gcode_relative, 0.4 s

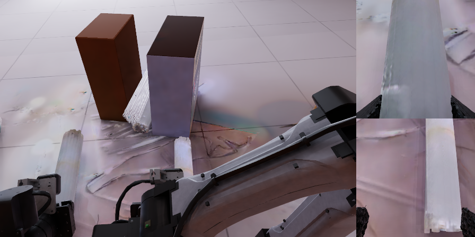R 161 -48 84, 68 -16 -71, -26 -97 -3, 87. L 262 184 42, 76 -11 -64, -14 -99 1, 48. Camera -99 -4 585, 71 -20 -67, -29 -96 -2

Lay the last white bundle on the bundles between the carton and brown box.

T1 G91 G1 X-9.0 Y-4.0 Z-2.0 A0.1 B0.1 C0.8 S87.7
T2 G91 G1 X0.5 Y0.0 Z17.6 A0.0 B0.2 C0.0 S4.2
